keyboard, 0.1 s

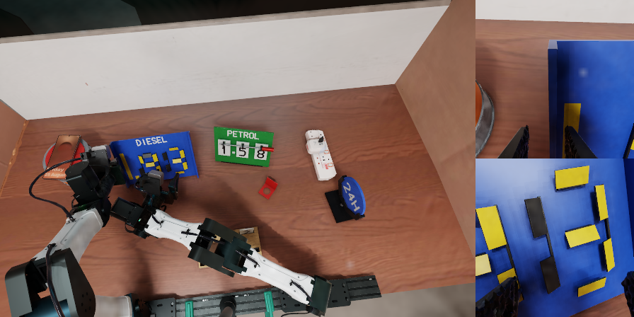R -259 798 336, 23 22 95, 97 -5 -22, 69. L -425 744 361, -13 50 86, 99 0 15, 22. Camera 878, -2 89 45, 100 2 0

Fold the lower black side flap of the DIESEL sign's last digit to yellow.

R> w1 L> a1 f1 w2 x1
